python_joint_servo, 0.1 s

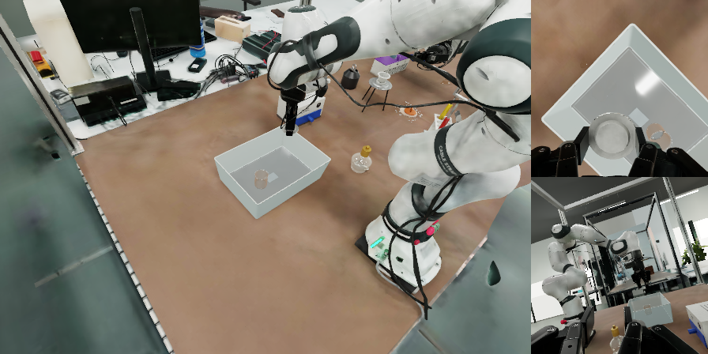R joints 21 19 2 -138 111 88 -142, 382 -81 281, -8 98 20, 95 13 -27, 37. L joints -55 -23 62 -144 23 128 126, 431 587 200, -5 -5 -100, -71 70 0, 55. Camera -57 1133 788, 48 -45 -76, -62 -78 7
right.servo_j([0.362, 0.332, 0.036, -2.411, 1.935, 1.538, -2.480])
right.gripper.move(0.037)
left.servo_j([-0.954, -0.399, 1.087, -2.511, 0.398, 2.236, 2.196])
left.gripper.move(0.055)

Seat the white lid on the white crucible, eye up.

right.servo_j([0.377, 0.481, 0.089, -2.283, 2.035, 1.469, -2.474])
left.servo_j([-1.052, -0.330, 1.078, -2.484, 0.289, 2.181, 2.119])
left.gripper.move(0.015)
